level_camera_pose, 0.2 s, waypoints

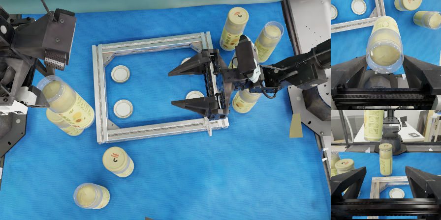R 17 570 246, -100 0 -9, -9 0 100, 62. L -215 463 197, 17 98 -9, -3 -9 -100, 49. Camera 784, -1 95 32, 100 1 0
R504643312400500491491500600062 L446616299517598491497491400049

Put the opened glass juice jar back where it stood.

R504643312400500491491500600063 L446623292512599488488489401034
